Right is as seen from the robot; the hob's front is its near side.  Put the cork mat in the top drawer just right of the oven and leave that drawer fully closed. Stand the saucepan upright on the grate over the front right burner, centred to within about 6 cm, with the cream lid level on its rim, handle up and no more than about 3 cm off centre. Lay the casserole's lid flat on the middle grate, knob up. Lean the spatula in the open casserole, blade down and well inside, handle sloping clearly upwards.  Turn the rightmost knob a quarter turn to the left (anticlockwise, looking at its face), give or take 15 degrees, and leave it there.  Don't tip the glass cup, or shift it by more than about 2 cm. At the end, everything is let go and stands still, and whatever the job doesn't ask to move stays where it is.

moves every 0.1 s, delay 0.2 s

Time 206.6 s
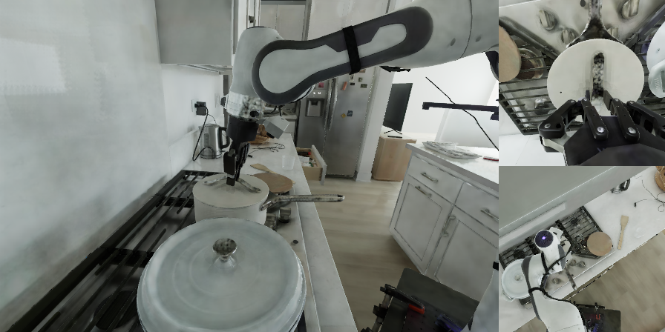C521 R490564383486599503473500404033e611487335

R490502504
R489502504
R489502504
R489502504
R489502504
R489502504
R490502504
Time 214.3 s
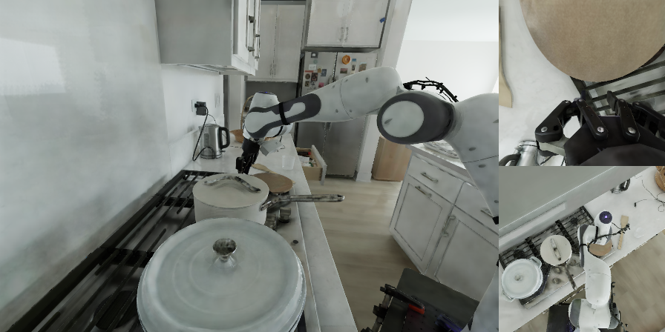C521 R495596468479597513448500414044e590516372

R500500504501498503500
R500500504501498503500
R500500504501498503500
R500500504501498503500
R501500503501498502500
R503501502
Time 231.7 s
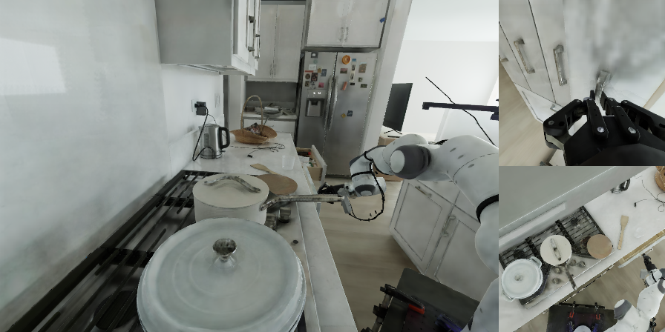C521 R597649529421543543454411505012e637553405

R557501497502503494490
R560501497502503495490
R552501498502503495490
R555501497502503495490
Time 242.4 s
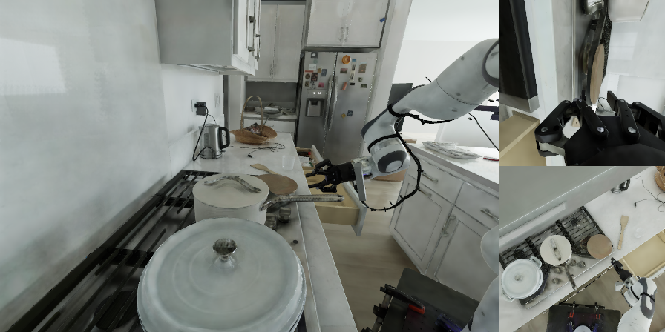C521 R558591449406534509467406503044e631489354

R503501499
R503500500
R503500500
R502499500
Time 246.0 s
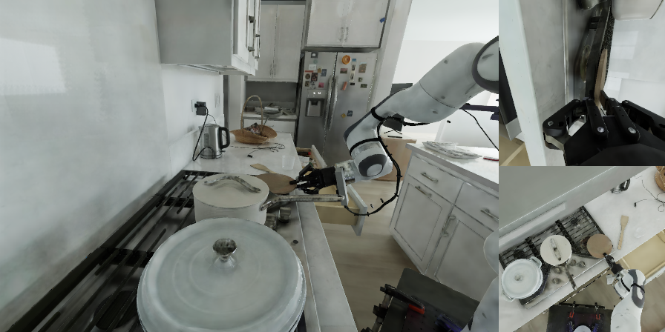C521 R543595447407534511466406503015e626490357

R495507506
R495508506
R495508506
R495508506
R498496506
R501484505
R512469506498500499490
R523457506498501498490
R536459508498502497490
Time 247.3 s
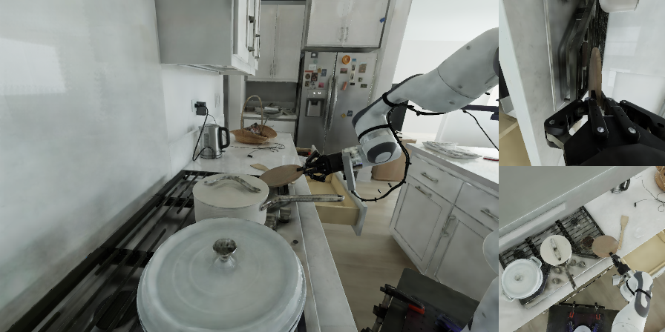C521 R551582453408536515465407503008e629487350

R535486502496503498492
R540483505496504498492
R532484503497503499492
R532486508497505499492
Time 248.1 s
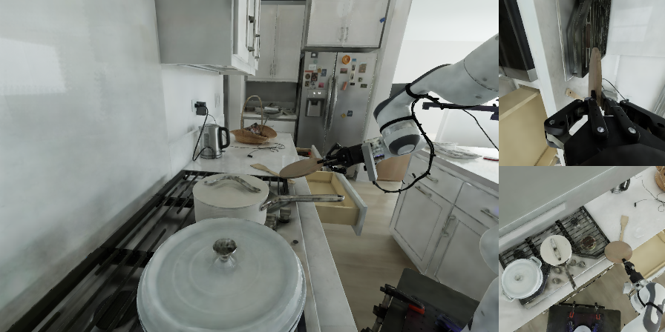C521 R572576460412540526461408509008e634485344

R524497529496510497492
R526499538496513497492
R519499531497510498492
R519501536497511499492
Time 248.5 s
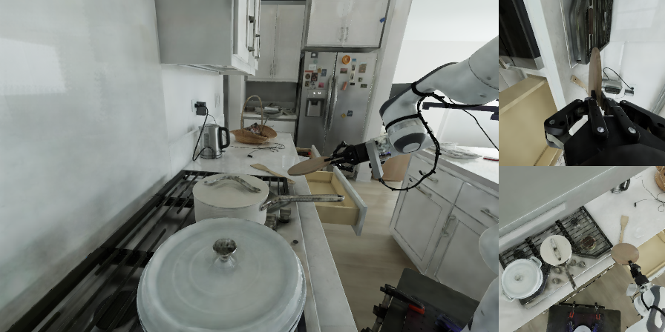C521 R581576466416543534460410515008e634485343

R520504541496512499492
R523506548496514499492
R517505540497511500492
R517505541497512500492
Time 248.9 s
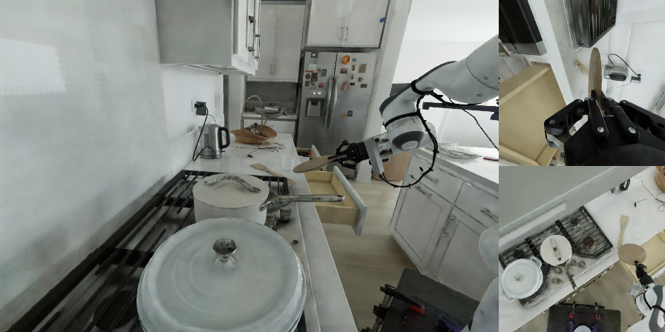C521 R587576475422546543459411521008e634485345

R519505544496513500492
R522505549496515499492
R515504540497511500492
R515505542497512500492
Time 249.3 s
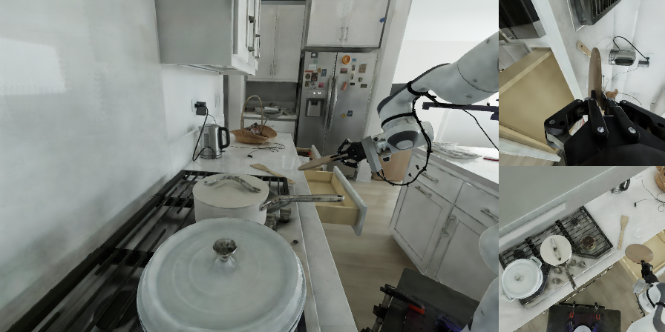C521 R594578485429549552460413528008e634487350

R516507545497513500492
R519508550497515499492
R513507541498511499492
R512511543498511499492
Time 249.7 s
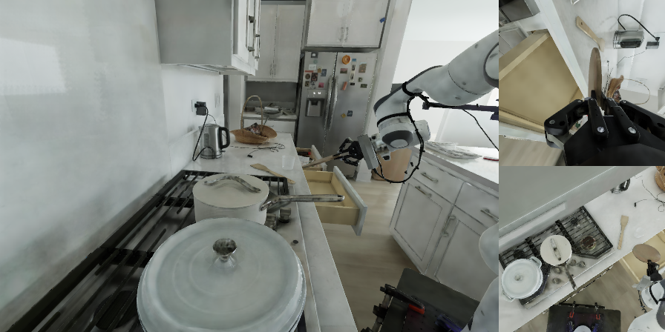C521 R600579493436551558463414534008e633489355

R512514546497512500492
R514517551497514499492
R509514543498511500492
R506519544498511500492
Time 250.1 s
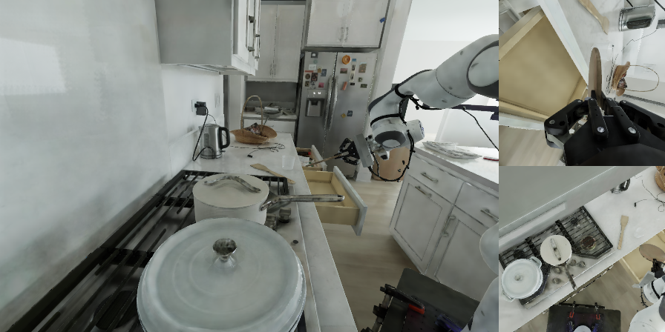C521 R606582504446553565466415541008e632492362

R506523545498511500492
R506524546498511499492
R503529548498511499492
R501532549498511499492
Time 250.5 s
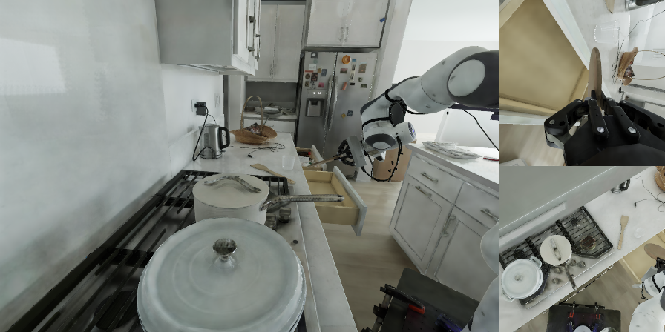C521 R608586512453555569469416545008e630496369

R499532547498511500492
R498534547498510500492
R497536547498510499492
R497534545499510499492
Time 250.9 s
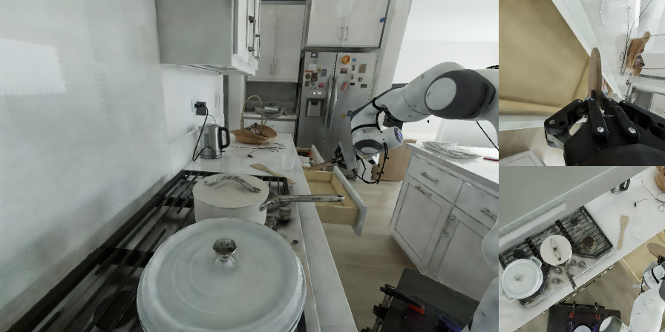C521 R610596523462558572473418551008e627505379

R497534545499509499492
R497531542499508499492
R497528539499507498492
R497524535500506498492
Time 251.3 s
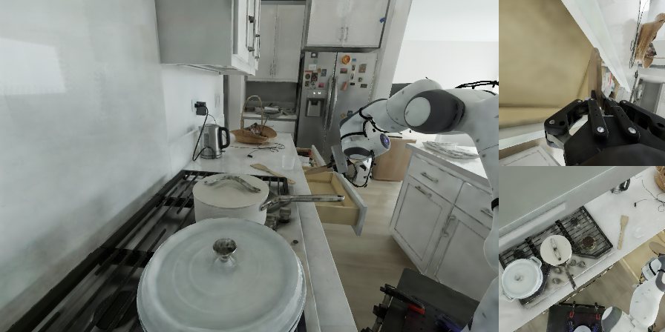C521 R610605532469560574478420556008e623515388

R497517528500505498492
R496513524500504499492
R497511521500503499492
R497510519
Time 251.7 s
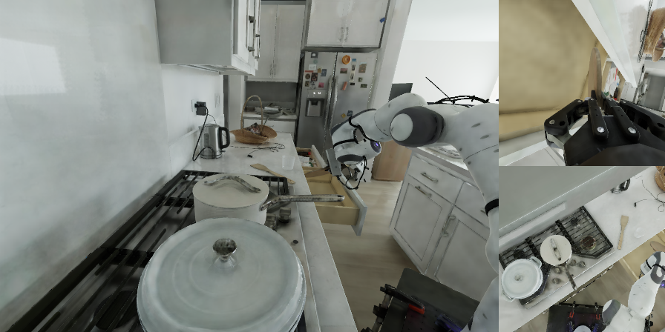C521 R610612539474561575481421558008e620524394

R497510518501502498492
R497510516
R496510516500502498492
R495510515
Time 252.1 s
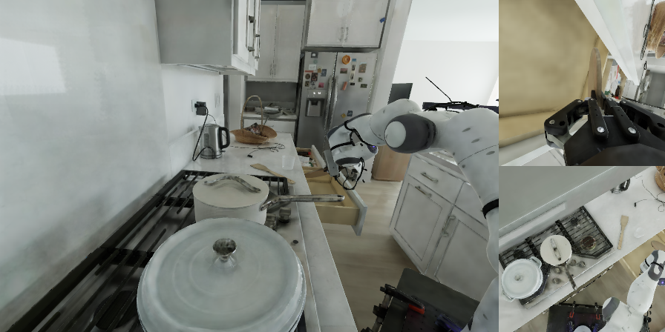C521 R610614542475561575483421559008e619528395

R495509513
R495507511
R496505509
R497503508
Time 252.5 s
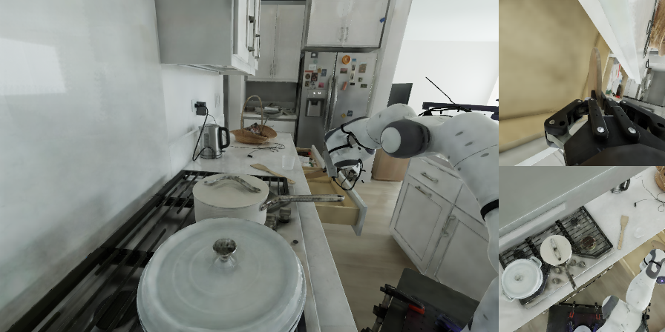C521 R610616545477562575483421559008e618532397

R497502507
R496503506
R496503505
R496504505
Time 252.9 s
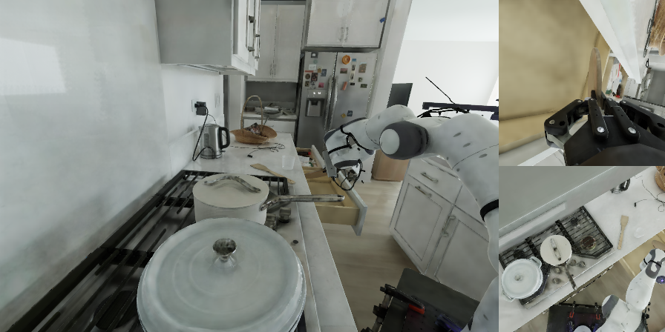C521 R610616545477561576484421559008e618533397

R496504505
R496504505
R496504505
R496503505
R496503505
R496503504
R498502503
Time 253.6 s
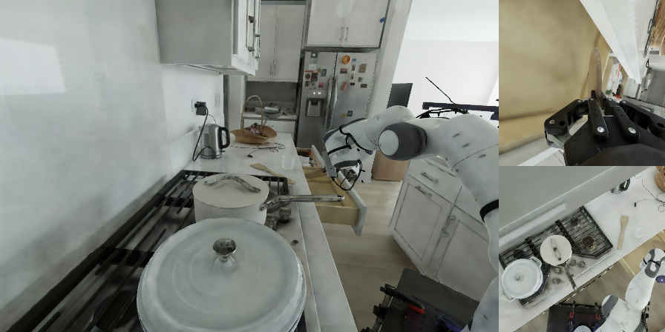C521 R610617546478562576483421559008e617534397

R499501502
hold
hold
hold
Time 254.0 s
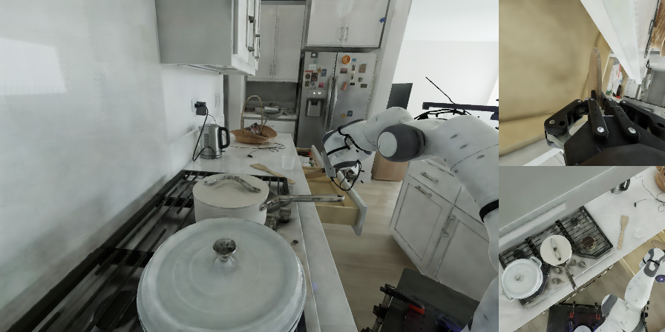C521 R609617546478562576483421559008e617535398

hold
hold
hold
hold
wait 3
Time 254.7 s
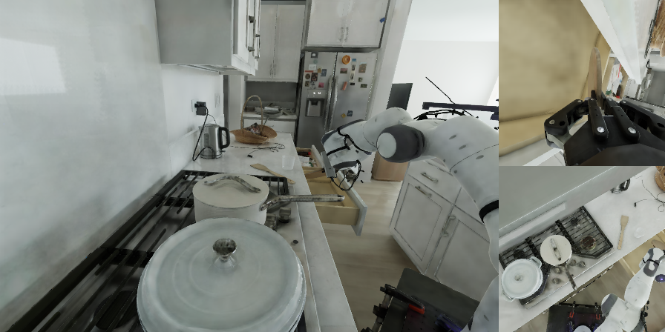C521 R609617547478562576482421559008e616535398

hold
R500512500
R500525500
R500538498
R501546498
R503546495500500500514
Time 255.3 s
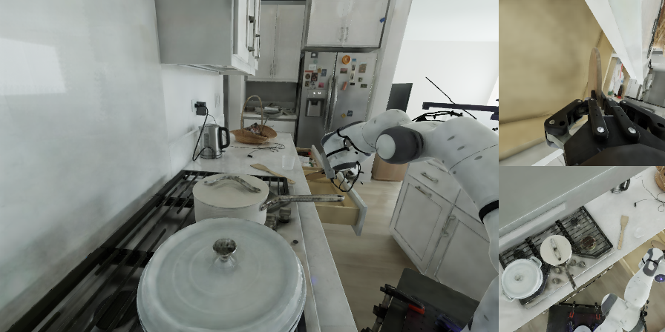C521 R609621546478562575482422560008e616537398

R505542493498501499506
R506540490493500498516
R505537489491500496508
R503525492492500497509
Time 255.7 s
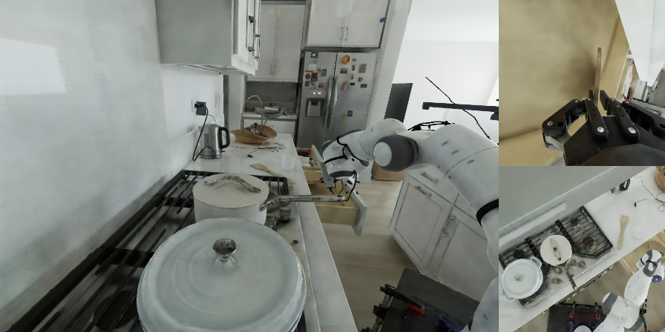C521 R609634544478564573482424562017e617543401

R500520490492500498516
R499516489492500499516
R501515489492500499515
R502512489493499500507
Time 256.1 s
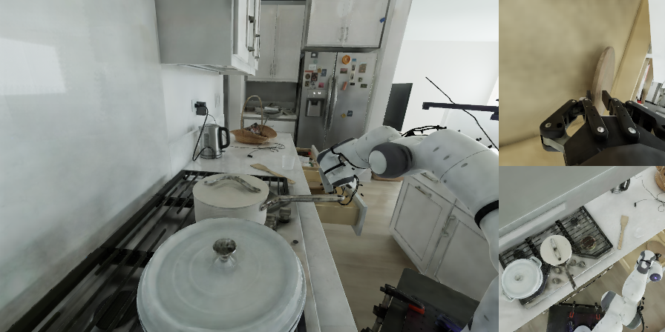C521 R611642543481570569480428567025e615547401

R503512488494499500500
R503512488494499500500
R503512487494499500500
R502513487493500500500
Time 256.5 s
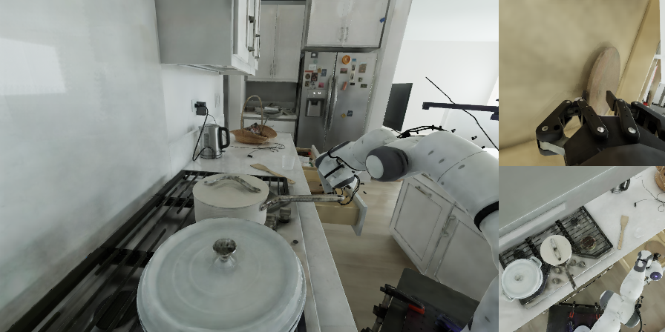C521 R610644542482573566479432570041e613549401

R502514486493500500500
R502512487494500500500
R502509488495499500500
R502507489496499500500
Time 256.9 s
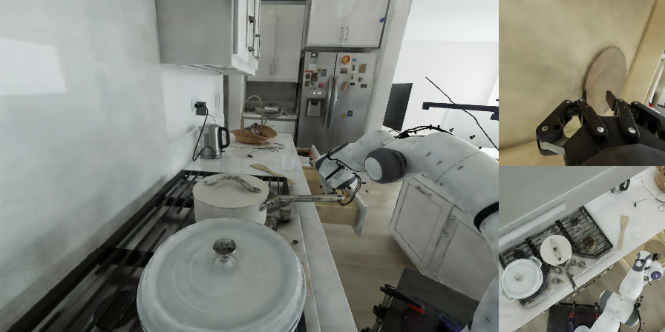C521 R611647541483575563479434572041e612549401

R502505490497499501500
R501505490497499501500
R501505490497499501500
R501505490497499501500
R501505490497499501500
R501505490497499501500
R501503491
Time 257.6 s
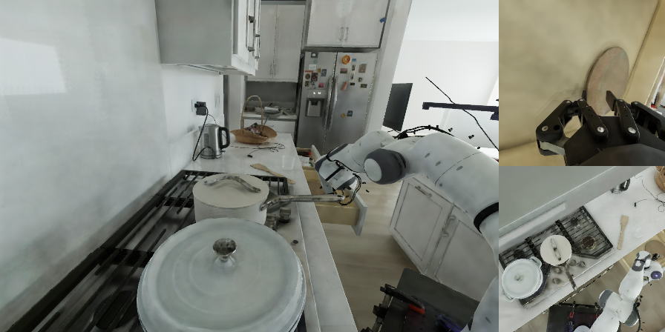C521 R611648541484576562478435573041e612550401

R500500493
R500497495
R500496496
R500496496
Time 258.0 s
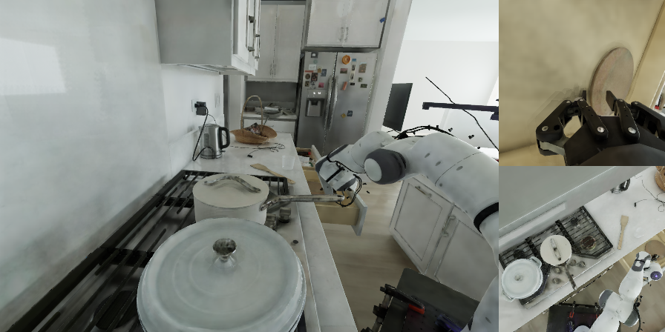C521 R611650539483577561478437574041e612550401

R500496496
R500496496
R500496496
R500496497
R499497498
R499498499
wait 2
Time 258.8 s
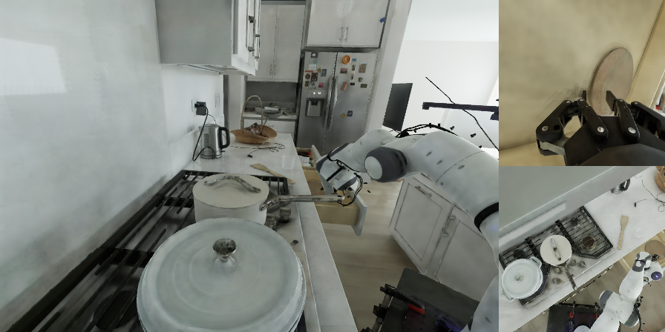C521 R611649539483578560479437575041e612548400

hold
hold
hold
R501491491
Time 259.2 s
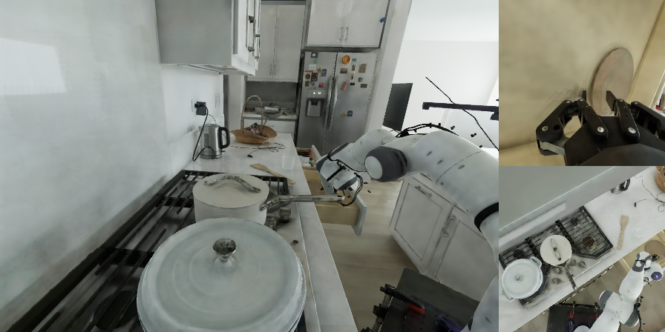C521 R612649538483578560478437575041e612548400

R502483481
R506467467501499501460
R510453457501497501460
R516440452502492501463
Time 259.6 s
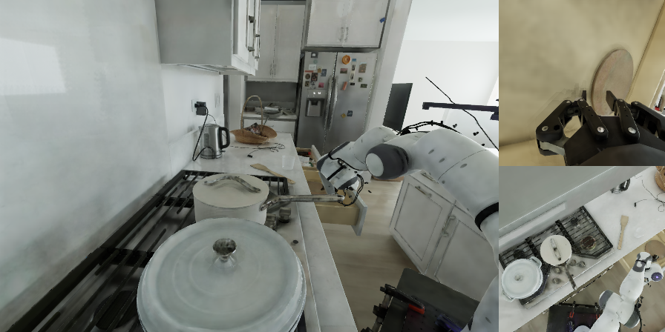C521 R612648536482578560477437575039e612544399

R521432450502487501472
R526430448503484502482
R528431447502482503491
R533449451502483503500
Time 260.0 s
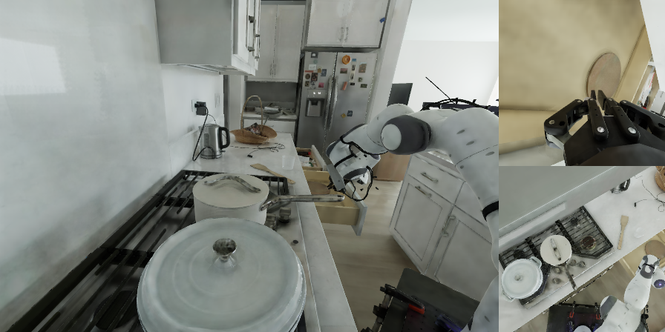C521 R615632526477576560470435570004e618525393

R537465455502485503500
R539480460502487502500
R529491473502491502500
R531499480502493502500
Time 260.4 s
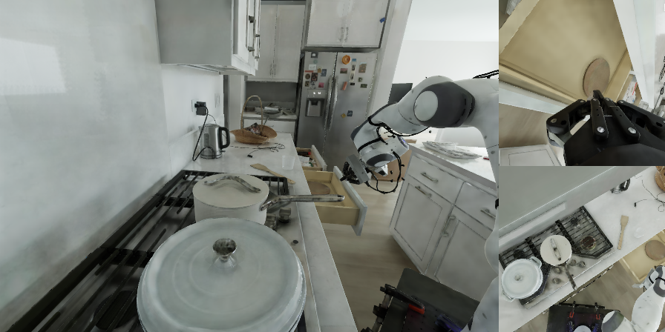C521 R625616513464574557460433562000e628508382

R534504484502494502500
R541507485503493502500
R537505490503496501500
R538510491503495502500
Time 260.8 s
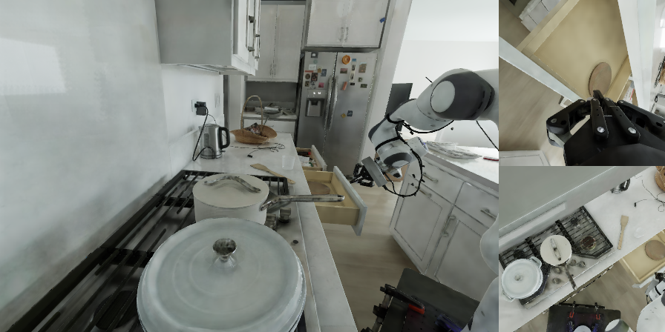C521 R633616504456573553455431557000e634503378

R536516490504493502500
R538522489504491503500
R531533493505491503500
R523540499505492503500
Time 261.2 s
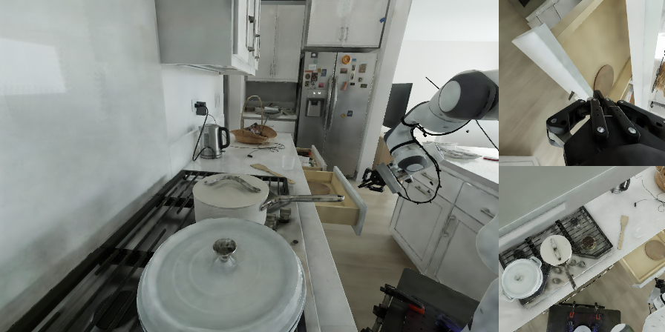C521 R640619499451570551452429552000e639503378

R514543504504494503500
R508540509503495502500
R508531514503497501500
R509525518503498501500
